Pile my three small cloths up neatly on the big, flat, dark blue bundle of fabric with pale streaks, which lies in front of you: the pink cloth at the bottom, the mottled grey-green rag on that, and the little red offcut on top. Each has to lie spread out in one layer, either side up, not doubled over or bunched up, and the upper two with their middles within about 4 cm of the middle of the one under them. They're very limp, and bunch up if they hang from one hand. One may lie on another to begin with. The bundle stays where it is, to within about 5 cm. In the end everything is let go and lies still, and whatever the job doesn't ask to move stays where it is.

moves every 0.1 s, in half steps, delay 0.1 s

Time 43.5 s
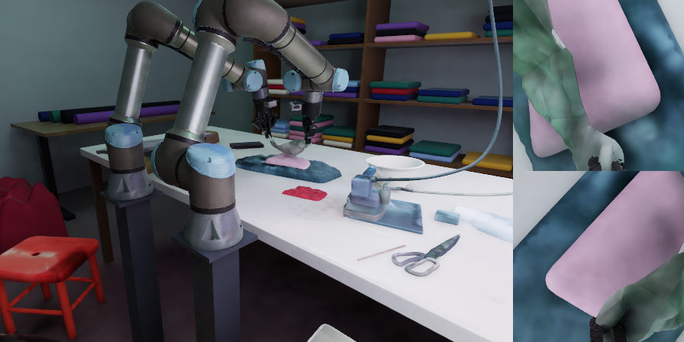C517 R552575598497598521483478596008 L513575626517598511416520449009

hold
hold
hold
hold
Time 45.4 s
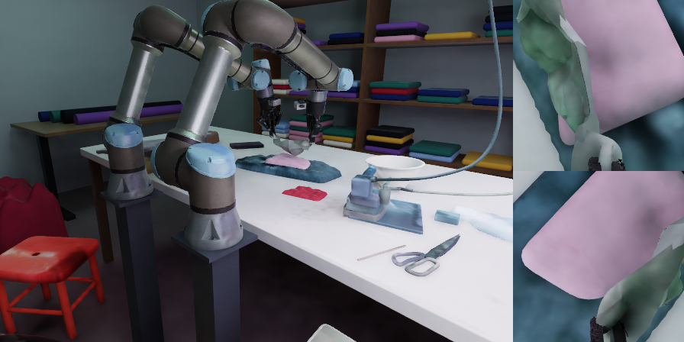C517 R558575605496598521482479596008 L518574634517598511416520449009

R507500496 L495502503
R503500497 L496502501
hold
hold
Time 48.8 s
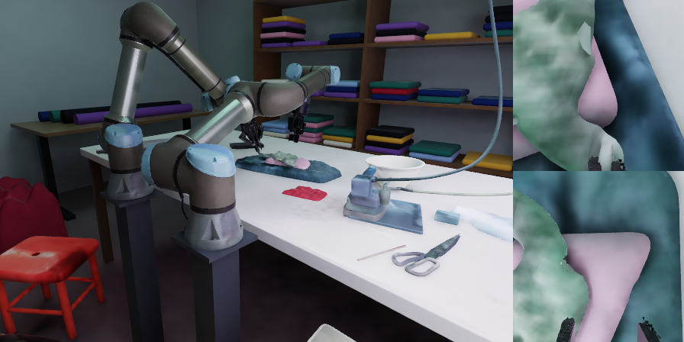C517 R541582632481594472553534578045 L502589621536593497424527441009

hold
R501494502
hold
hold
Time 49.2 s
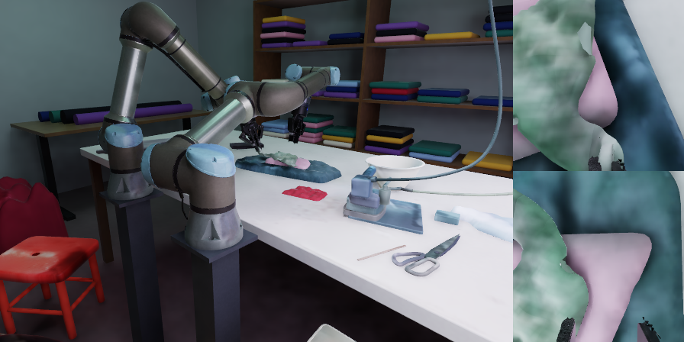C517 R541582632481594472552534578045 L502589621536593497424527441009

R494504485501506498500
R490506470503512497500
R482514449507526494500
R486518446509534494500
R485528450506534492500
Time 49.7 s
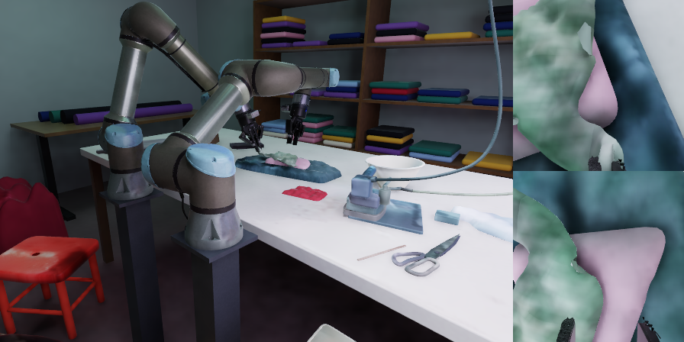C517 R539584627480595476561531573045 L502589621536593497424527441009

R492528463507528494500
R497526480505518497500
R499522488503512497500
R501510498
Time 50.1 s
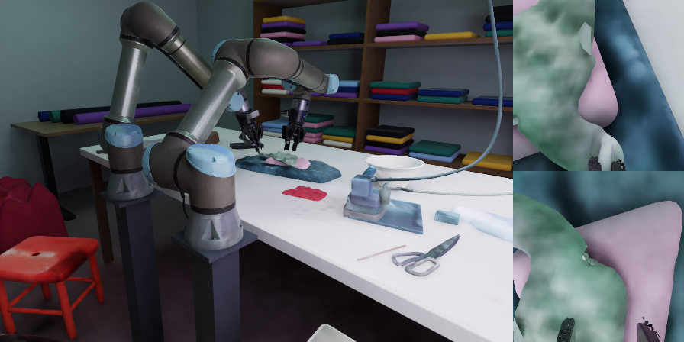C517 R537589620480596483573526563045 L502589621536593497424527441009

R501504498
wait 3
R502502499
R502504501
R502506499
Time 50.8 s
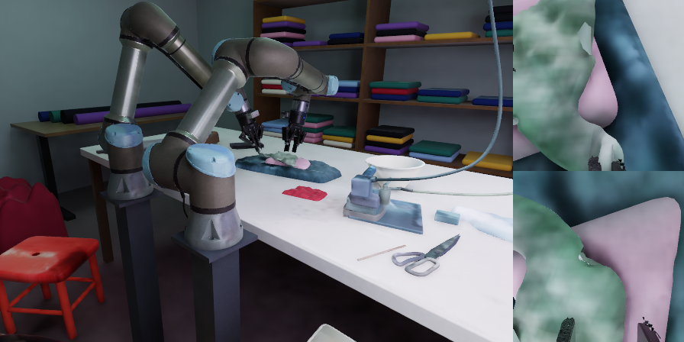C517 R537590620481597483574526562045 L502589621536593497424527441009

R500506500
R500508500
R500508500
R500510500
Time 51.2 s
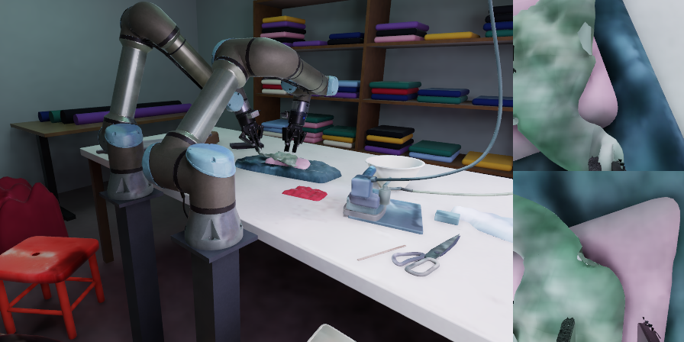C517 R537591620481597483574525562045 L502589621536593497424527441009

R500512500
R499512498
R499512498
R499512498
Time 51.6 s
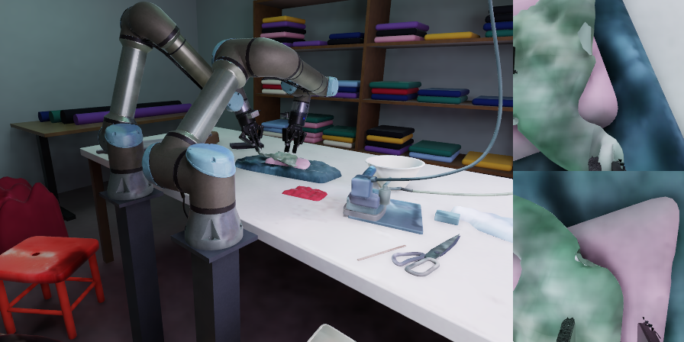C517 R537591620481597483574525562045 L502589621536593497424527441009

R500510500
R500512500
R499514498
R499514498
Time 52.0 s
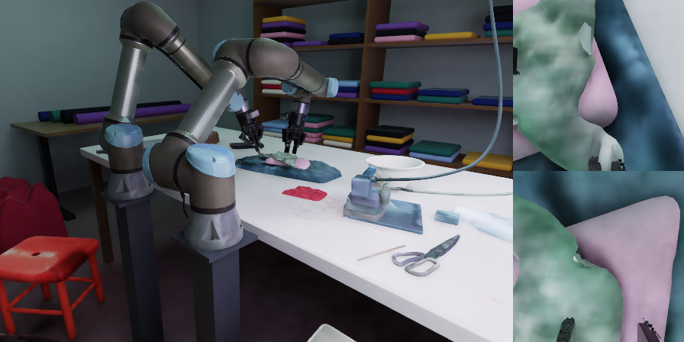C517 R537592620481597483574525562045 L502589621536593497424527441009

R499512498
R500512500
R499512498
R499512498
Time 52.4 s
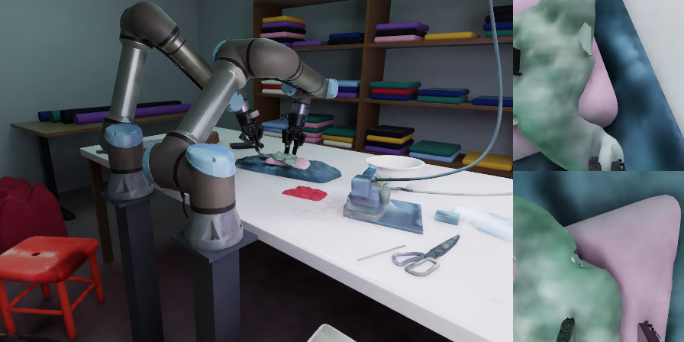C517 R537594620481597483574525562045 L502589621536593497424527441009

R499510498
R500510500
R500512500
R500510500
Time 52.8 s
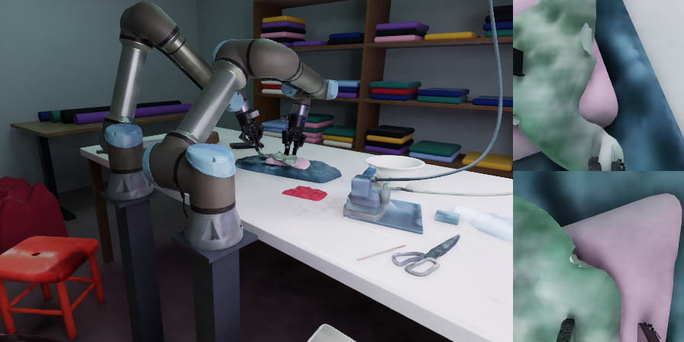C517 R537595620481597483574525562045 L502589621536593497424527441009

R499510498
R499510498
R499512498
R500500500
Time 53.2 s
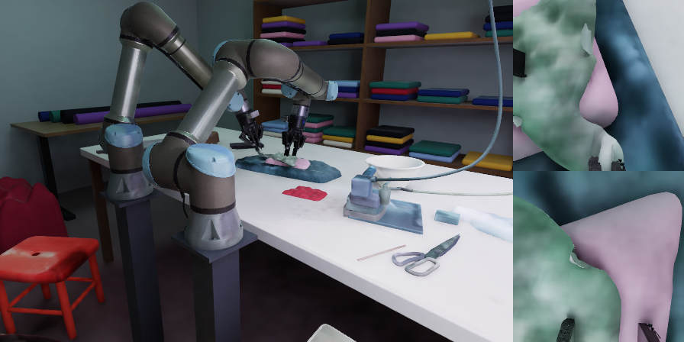C517 R537595620481597483574525562045 L502589621536593497424527441009

hold
hold
hold
hold
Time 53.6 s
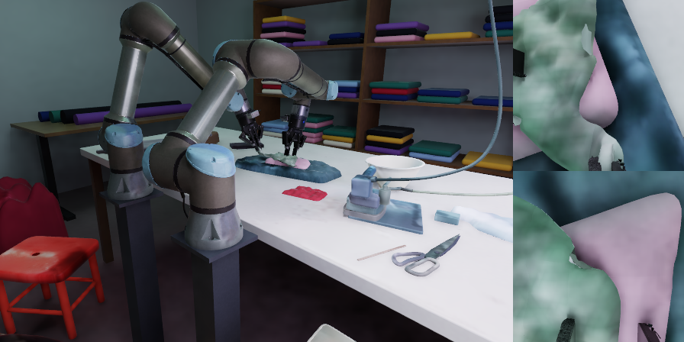C517 R537595620481597483574525562045 L502589621536593497424527441009

hold
R498500501500500500460
R498496499501500502460
R498496499501500502460
R498496501501500502471
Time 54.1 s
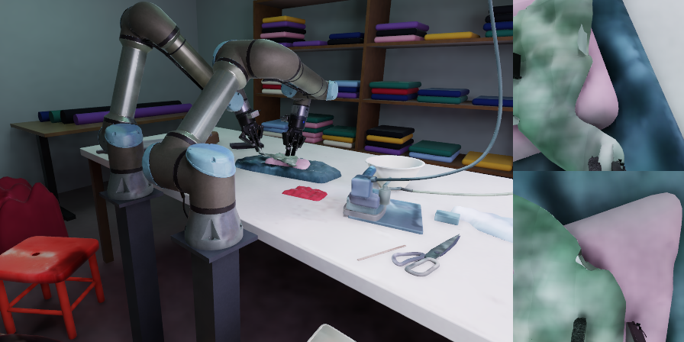C517 R537595620481597483574526562022 L502589621536593497424527441009

R502496499500500500487
R502496501500500500492
R502500499500500500492
R502500499500500500492
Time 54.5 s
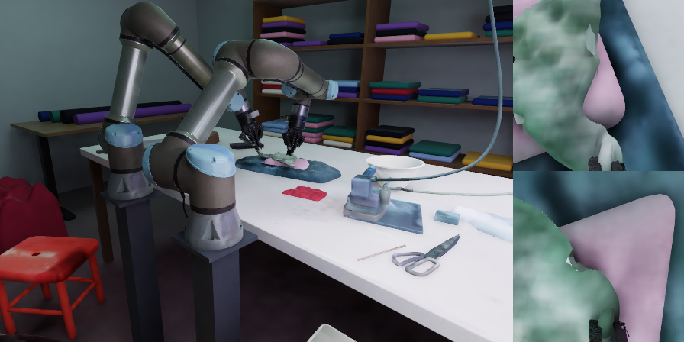C517 R537595620480597483574526562009 L502589621536593497424527441009

hold
hold
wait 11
R499480496 L497490497
R498460492 L496478493
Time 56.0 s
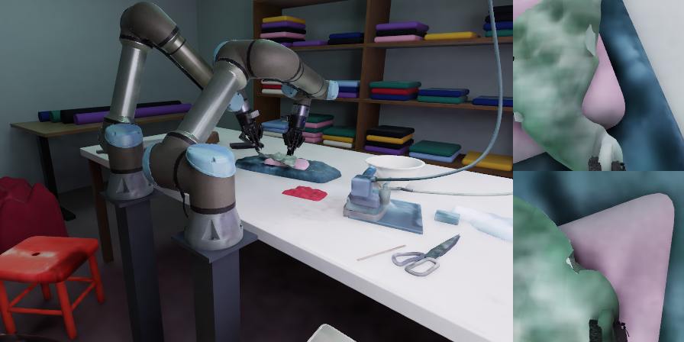C517 R537595620480596483574526562009 L502588621536593497424527441009

R498428486502494499492 L496464486498498501492
R499414482502490499492 L496460485498496501492
R499404471502482499492 L499458482496492501492
R497404464500480500492 L499460480498492501492
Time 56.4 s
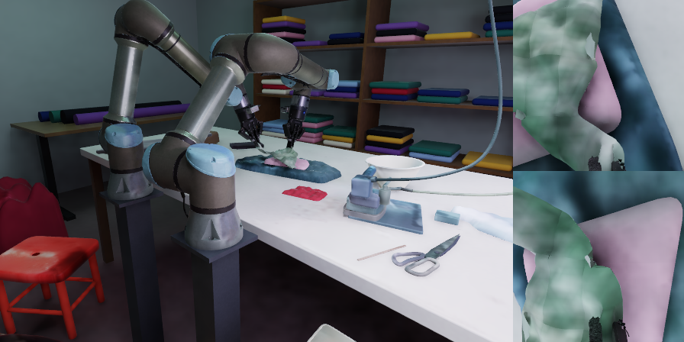C517 R536583617481597483571526565009 L501582618535593496425526440009

R495408448500476500492 L500468469497490503492
R492416438499476498492 L501472463499490502492
R488432423499474498492 L499484449497488503492
R484444415499474498492 L499492440498488501492
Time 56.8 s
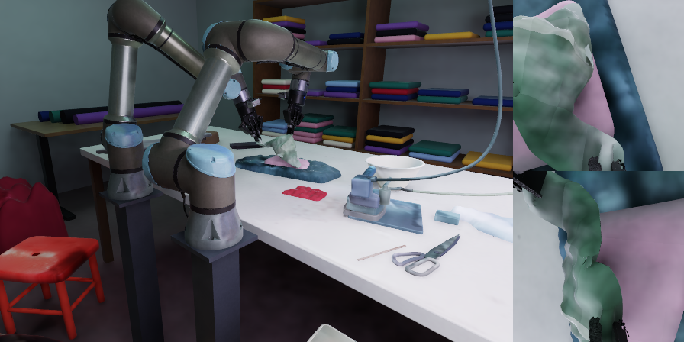C517 R535567608484597480561526575009 L502576612535594497428524435009

R484460413500478500492 L497496435498490501492
R487466417500482500492 L495496435498492501492
R490474428500488500492 L493492442
R489476435500490500492 L492490446499496502492
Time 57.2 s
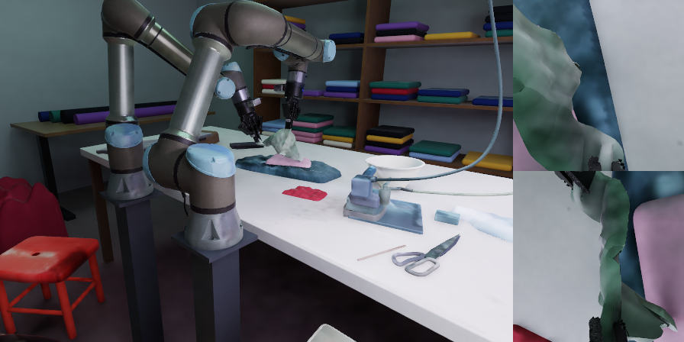C517 R532559592487597478550526583009 L501575600535594497432523430009

R491482449 L490490455
R490484455 L490490461
R494490470 L492494471
R496492476 L494494479
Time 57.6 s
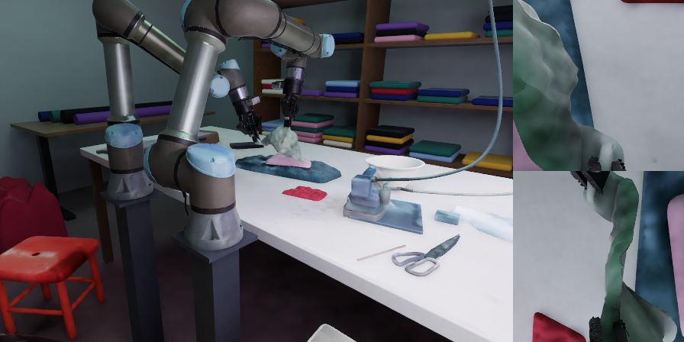C517 R530556584487597477547526584009 L500573593534594498433523430009

R501496487 L495500489
R500498494 L497500497
hold
hold
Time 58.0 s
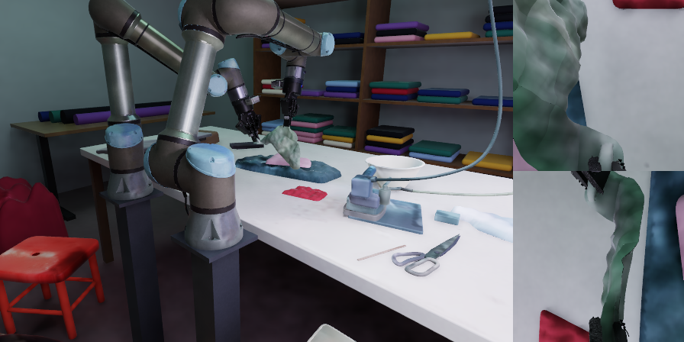C517 R529555581487597477547526584009 L500572590534594498433522430009

hold
hold
hold
hold
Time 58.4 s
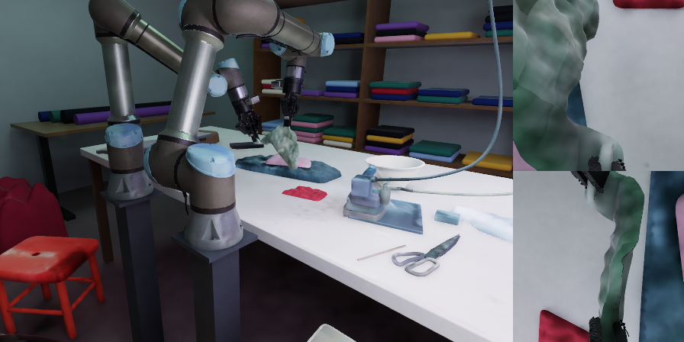C517 R530555581487597477547526584009 L500572590534594498433522430009

hold
hold
hold
hold
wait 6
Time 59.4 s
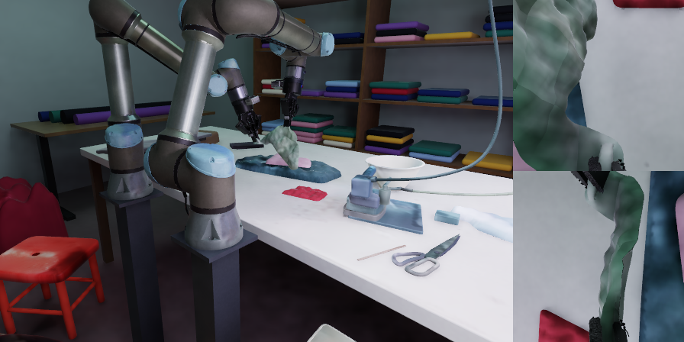C517 R530555581487597477547526584009 L500572590534594498433522430009

hold
hold
hold
hold
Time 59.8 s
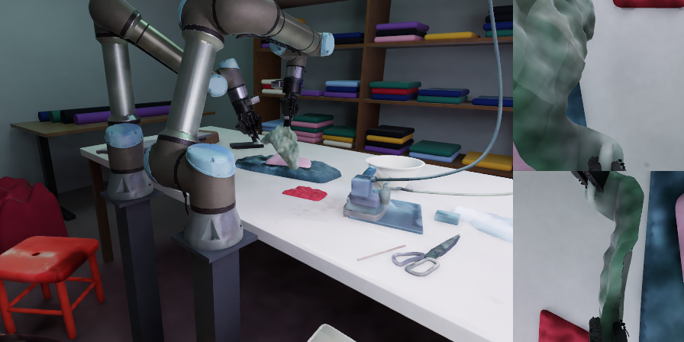C517 R530555581487597477547526584009 L500572590534594498433522430009

hold
hold
hold
hold
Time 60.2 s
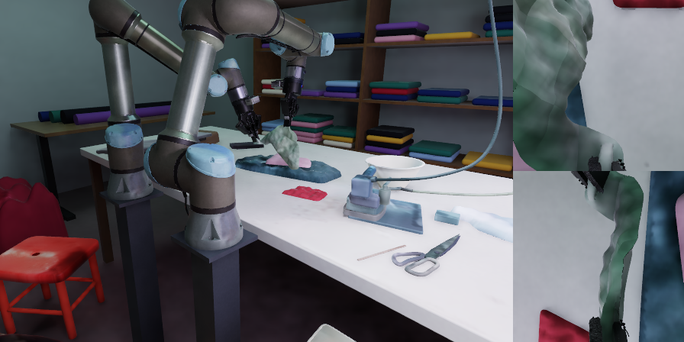C517 R530555581487597477547526584009 L500572590534594498433522430009

hold
hold
hold
hold
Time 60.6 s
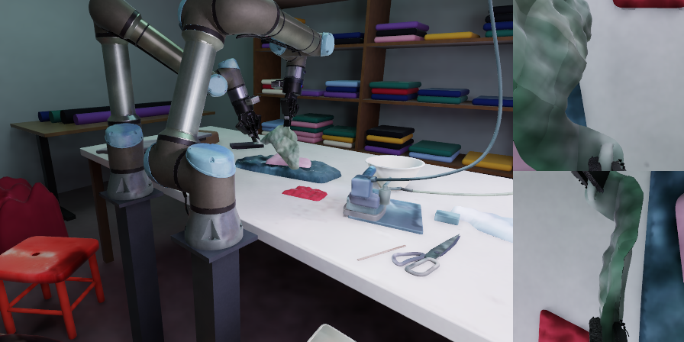C517 R530555581487597477547526584009 L500572590534594498433522430009

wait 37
R503514510 L508512508
R506528521 L517522516
R512538546 L520532538
R516538562 L518530551501502498492
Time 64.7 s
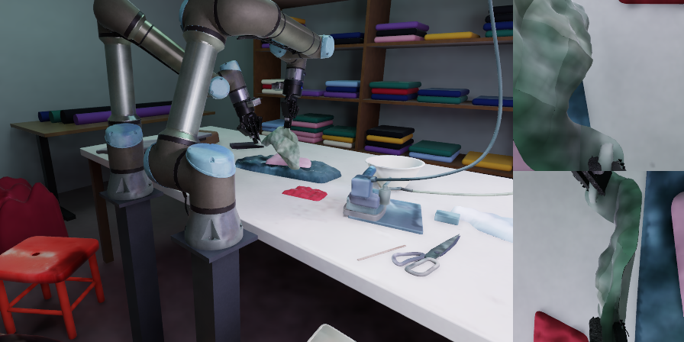C517 R530558583488597477547526584009 L501575592534594498433522429009

R520530577 L516522560501504498492
R521528579500502500492 L515514556501506498492
R520528584 L513510550502508499492
R519534580500504500492 L510514545502508499492
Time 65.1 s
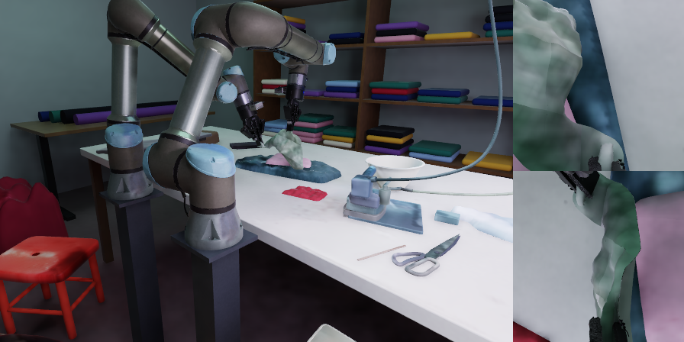C517 R534563597488597478548525584009 L504579602535594498431524431009

R518542578499504502492 L510516537502508499492
R517548574499506502492 L509518533501508498492
R517552574 L513518528501510498492
R515552573500504500492 L516518529501510498492
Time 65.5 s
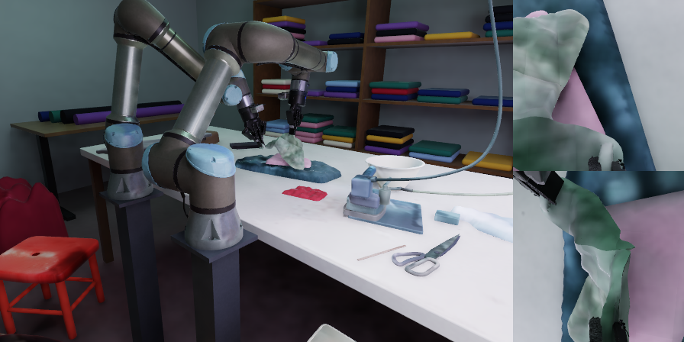C517 R538570611487597478550526583009 L506582609535594497428525435009

R516556568 L518518528501508498492
R513562565500504500492 L516520529501506498492
R512568555 L513522526501506498492
R509568549 L510524522
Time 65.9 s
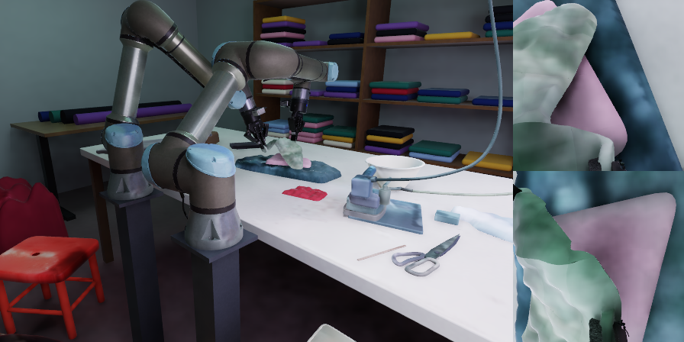C517 R541579623487597478552525582009 L508586615536593496425526439009

R507562535 L505522519
R506554530 L505518517500502500492
R503542520 L504512515
R500532516 L505508511
